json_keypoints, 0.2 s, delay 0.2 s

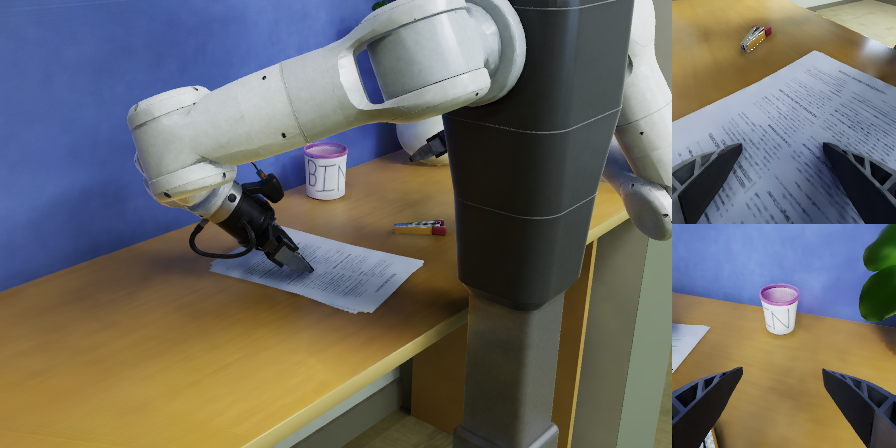R 356 -292 115, 78 25 -57, 29 -96 -2, 80. L 359 50 12, -36 -64 -68, -87 49 -1, 80. Camera -519 888 572, 63 -67 -38, -73 -68 0
{"right": {"points": [262.0, -321.3, 182.9, 341.8, -244.1, 115.5, 370.5, -339.5, 113.9]}, "left": {"points": [402.0, 126.8, 94.0, 315.9, 74.2, 12.2, 402.8, 25.4, 12.8]}}

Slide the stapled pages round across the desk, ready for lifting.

{"left": {"points": [412.1, 175.3, 93.2, 345.9, 99.3, 11.2, 443.5, 79.4, 11.4]}}
